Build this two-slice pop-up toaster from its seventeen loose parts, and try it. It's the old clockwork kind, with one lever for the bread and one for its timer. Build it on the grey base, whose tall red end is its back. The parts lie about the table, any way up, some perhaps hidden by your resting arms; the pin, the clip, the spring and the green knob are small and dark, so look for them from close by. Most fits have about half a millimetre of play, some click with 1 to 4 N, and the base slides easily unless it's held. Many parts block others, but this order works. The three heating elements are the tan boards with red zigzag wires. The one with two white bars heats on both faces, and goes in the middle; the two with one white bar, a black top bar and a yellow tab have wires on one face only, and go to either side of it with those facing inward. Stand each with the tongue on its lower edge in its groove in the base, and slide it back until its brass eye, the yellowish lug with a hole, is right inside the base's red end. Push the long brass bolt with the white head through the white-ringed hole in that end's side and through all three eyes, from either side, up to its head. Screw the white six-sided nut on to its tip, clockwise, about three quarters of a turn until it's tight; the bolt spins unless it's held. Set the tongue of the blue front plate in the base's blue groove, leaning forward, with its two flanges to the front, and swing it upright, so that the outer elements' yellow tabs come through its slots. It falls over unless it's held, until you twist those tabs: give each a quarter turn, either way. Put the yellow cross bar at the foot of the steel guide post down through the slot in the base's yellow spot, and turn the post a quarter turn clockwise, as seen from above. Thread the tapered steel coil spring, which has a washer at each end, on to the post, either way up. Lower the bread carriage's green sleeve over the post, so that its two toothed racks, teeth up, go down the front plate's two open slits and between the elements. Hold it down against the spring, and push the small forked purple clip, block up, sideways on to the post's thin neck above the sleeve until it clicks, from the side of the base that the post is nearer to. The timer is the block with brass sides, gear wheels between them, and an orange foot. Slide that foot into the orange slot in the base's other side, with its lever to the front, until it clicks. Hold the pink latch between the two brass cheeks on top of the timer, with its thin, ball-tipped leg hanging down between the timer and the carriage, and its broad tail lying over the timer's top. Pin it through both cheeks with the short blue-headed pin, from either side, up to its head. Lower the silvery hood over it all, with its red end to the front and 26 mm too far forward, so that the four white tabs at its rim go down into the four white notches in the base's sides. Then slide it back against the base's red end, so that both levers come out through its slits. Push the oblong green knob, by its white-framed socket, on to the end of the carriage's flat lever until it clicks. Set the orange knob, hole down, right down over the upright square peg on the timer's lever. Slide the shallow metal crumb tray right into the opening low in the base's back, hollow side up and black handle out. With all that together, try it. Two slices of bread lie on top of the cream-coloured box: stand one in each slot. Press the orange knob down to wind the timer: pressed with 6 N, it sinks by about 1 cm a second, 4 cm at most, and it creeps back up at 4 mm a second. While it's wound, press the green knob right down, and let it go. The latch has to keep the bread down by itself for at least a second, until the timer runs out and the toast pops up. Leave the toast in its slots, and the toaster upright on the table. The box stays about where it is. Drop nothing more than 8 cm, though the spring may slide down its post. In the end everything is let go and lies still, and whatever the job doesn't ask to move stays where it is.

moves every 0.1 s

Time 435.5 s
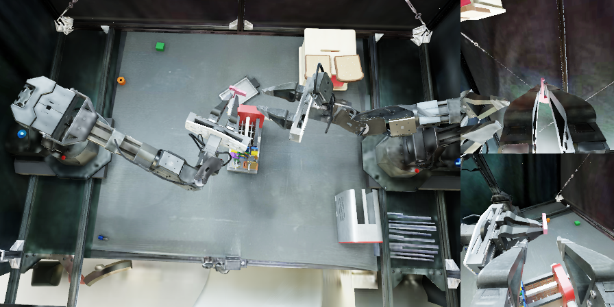C575 R510685332406512532533514593036 L497693338535514593408488536003

R496504505
R497502503
R499501501
hold
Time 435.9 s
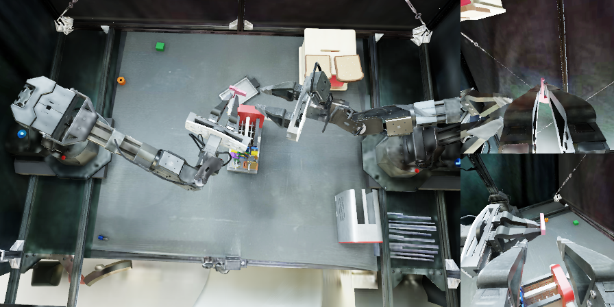C575 R510686333407513533535514593036 L497693338535514593408488536003

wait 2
R498502503
R497503505
R495502505
R494502503
